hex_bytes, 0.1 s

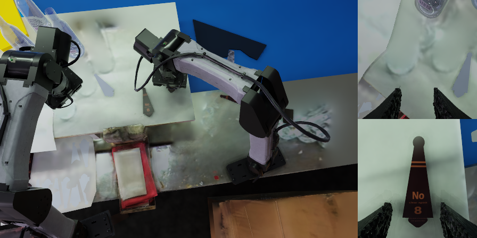R -9 731 352, 3 99 17, 99 -1 -10, 55. L -307 637 270, -26 94 21, 63 0 77, 37. Camera 851, 2 96 29, 100 -2 0

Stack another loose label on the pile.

7F87FF81A800800800679800800800800800800998
